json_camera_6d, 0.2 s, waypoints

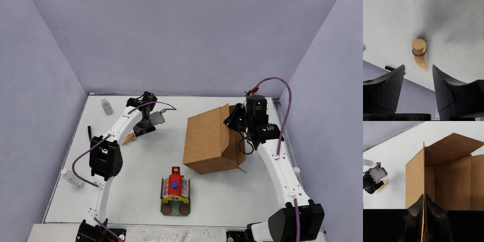R 185 -1 865, -25 -29 92, 88 34 34, 3. L -231 51 1063, -19 37 91, 43 86 -26, 49. Camera 980, -1 -56 -83
{"right": {"position": [0.185, -0.001, 0.865], "rotation": [0.410, -0.895, -0.175, 0.878, 0.336, 0.340], "gripper": 0.003}, "left": {"position": [-0.231, 0.051, 1.063], "rotation": [0.882, -0.345, 0.321, 0.432, 0.864, -0.259], "gripper": 0.049}}

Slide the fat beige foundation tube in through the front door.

{"right": {"position": [0.186, -0.015, 0.846], "rotation": [0.379, -0.895, -0.236, 0.920, 0.336, 0.200], "gripper": 0.000}, "left": {"position": [-0.233, 0.051, 1.071], "rotation": [0.878, -0.327, 0.349, 0.419, 0.877, -0.234], "gripper": 0.049}}
